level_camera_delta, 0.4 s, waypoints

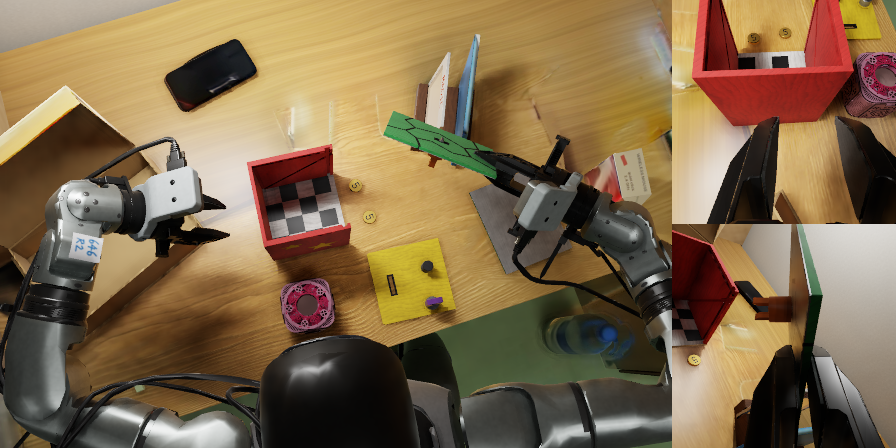R 169 723 215, -86 15 49, 33 -57 75, 4. L -146 791 158, 75 65 5, 15 -9 -98, 29. Camera 942, 0 98 19, 100 0 0

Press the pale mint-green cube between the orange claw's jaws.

R500500500500500500496 L502550441496504503501
